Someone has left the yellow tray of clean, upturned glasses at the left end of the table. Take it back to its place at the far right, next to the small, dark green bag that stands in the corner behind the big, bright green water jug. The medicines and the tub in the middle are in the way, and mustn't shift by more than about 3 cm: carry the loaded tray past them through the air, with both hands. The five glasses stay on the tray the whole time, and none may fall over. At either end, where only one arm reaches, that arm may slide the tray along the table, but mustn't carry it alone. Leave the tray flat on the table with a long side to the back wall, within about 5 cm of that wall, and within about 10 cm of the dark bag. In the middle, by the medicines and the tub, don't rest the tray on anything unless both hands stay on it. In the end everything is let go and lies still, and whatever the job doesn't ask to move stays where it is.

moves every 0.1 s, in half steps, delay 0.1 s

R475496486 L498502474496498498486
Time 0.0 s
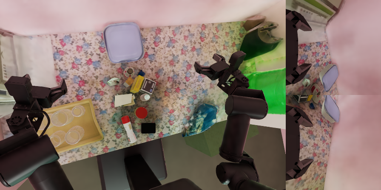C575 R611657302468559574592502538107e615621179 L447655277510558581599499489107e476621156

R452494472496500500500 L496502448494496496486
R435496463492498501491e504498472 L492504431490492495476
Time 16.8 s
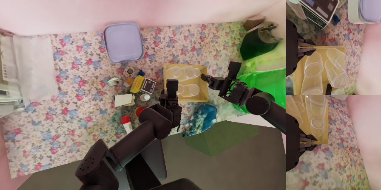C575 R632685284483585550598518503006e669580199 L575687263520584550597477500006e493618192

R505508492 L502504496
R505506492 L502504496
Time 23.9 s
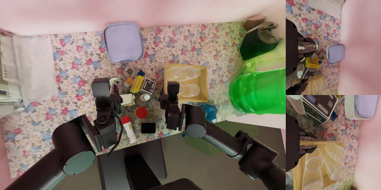C575 R576687264520580557597477498016e634615190 L503651265510576565598482505015e434597174

R500500498500500500489e495502492
R500500498498500500495e495504492
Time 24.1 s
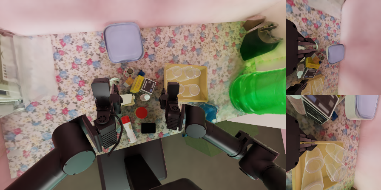C575 R576687264519580557597478498005e634615190 L503651265510576565598482505015e434597174

R500500498498500500495
R500500498500500500495
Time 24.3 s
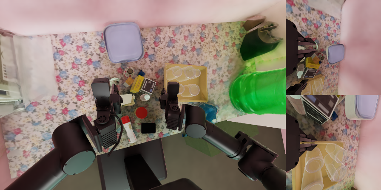C575 R576687264519580557597478498006e633616189 L503651265510576565598482505015e434597174

R509492507500498506495
R519484518499498512495
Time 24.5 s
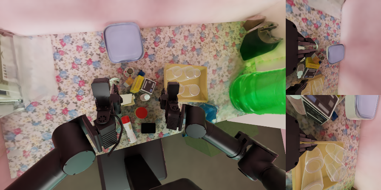C575 R576687264518580557598479499005e634615189 L503651265510576565598482505015e434597174

R535484535501498508495
R548488550
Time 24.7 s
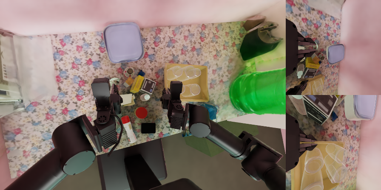C575 R577687265514582556599483501005e637614189 L503651265510576565598482505015e434597174

R553490559504498498496
R555490565
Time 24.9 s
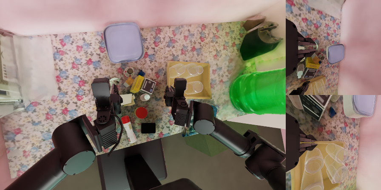C575 R581687268513582556599484502005e640612191 L503651265510576565598482505015e434597174

R557488565504498498496
R557486565
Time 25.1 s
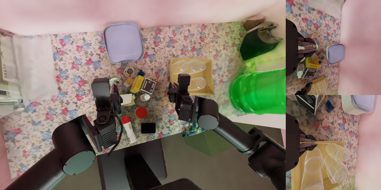C575 R586687273512582556599483503005e642610193 L503651265510576565598482505015e434597174

R557486565504498498496
R557486567506498498496
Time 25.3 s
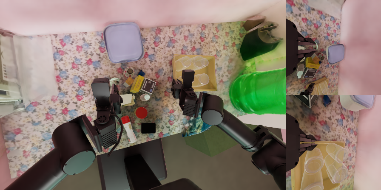C575 R591687278511582556598483505005e644608196 L503651265510576565598482505015e434597174

R557486567506498500496e513486517
R557486567504498500496
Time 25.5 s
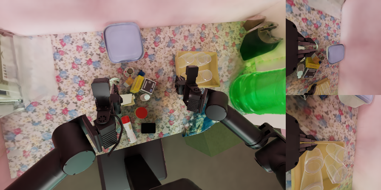C575 R596687282510582556598484506005e646607198 L503651265510576565598482505015e434597174

R559486565504498498496
R559486565
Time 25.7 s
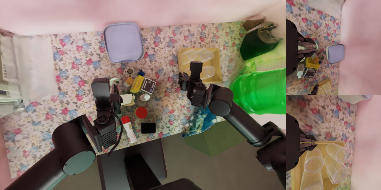C575 R601687287509582556598484508005e647605199 L503651265510576565598482505015e434597174

R559486565504498498496
R559486565
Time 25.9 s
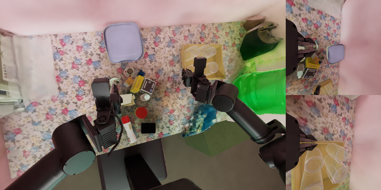C575 R605687292508582557598484509005e648604202 L503651265510576565598482505015e434597174

R561486565504498496496
R559488563
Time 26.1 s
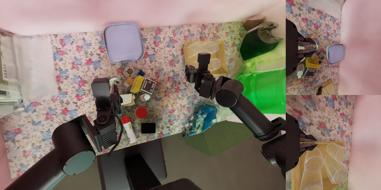C575 R611687297507582557598484510005e649602204 L503651265510576565598482505015e434597174

R559488563504498498496
R557488561
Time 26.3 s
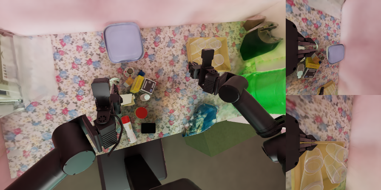C575 R615687302507582557598484512005e649601207 L503651265510576565598482505015e434597174

R561488559504498498496
R559490559504496498496
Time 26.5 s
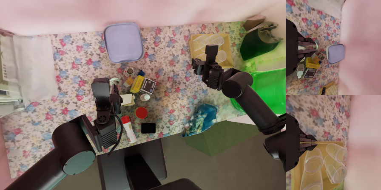C575 R620687307506582557598484513005e649599210 L503651265510576565598482505015e434597174

R559490559
R554490553502500496496
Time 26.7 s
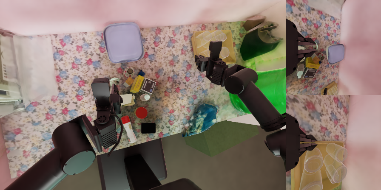C575 R626687312504581558598484515005e649598213 L503651265510576565598482505015e434597174

R537490539
R527490532502498498496
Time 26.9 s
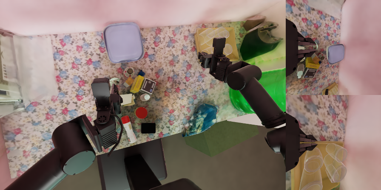C575 R630687316505581558597483515005e649597215 L503651265510576565598482505015e434597174

R523490532
R525490532e489502513
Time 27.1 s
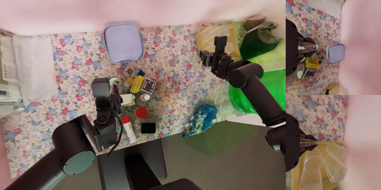C575 R632687318505582558597483516005e648597217 L503651265510576565598482505015e434597174

R518490526
R512492521
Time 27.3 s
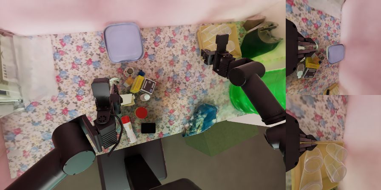C575 R635687320505582558597483517005e647597218 L503651265510576565598482505015e434597174

R512494521504500498496
R514496521
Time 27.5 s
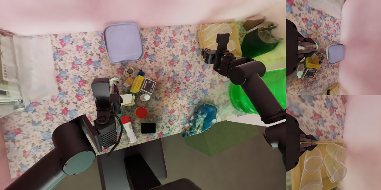C575 R636687321505581558597483516005e646597219 L503651265510576565598482505015e434597174

R513498517502500496496
R507502511502500494495
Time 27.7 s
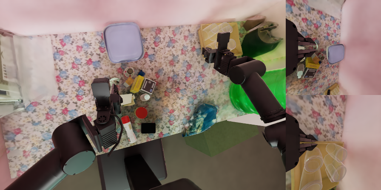C575 R637687323505581559597482516005e646597219 L503651265510576565598482505015e434597174

R503508506503500492495
R502506502500500494495
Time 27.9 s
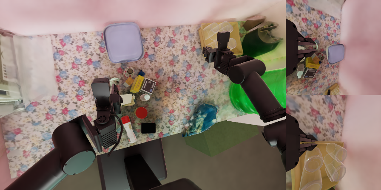C575 R638687324507580560597479516005e645597220 L503651265510576565598482505015e434597174

R500506498
R498506496
